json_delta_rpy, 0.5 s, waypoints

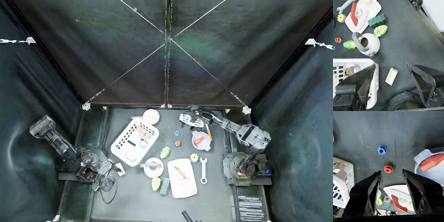R 225 -129 112, -8 24 -97, -23 -95 -22, 43. L -99 239 227, -8 -58 -81, -83 48 -27, 61. Camera -228 1 1248, 45 0 -89, 2 -100 1

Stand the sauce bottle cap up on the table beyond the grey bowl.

{"right": {"position": {"x": -31.6, "y": -99.0, "z": -17.1}, "rotation": {"roll": -7.2, "pitch": 14.4, "yaw": -33.8}, "grip": 0.72}, "left": {"position": {"x": 0.0, "y": 0.1, "z": 0.0}, "rotation": {"roll": 0.0, "pitch": 0.0, "yaw": -0.1}}}
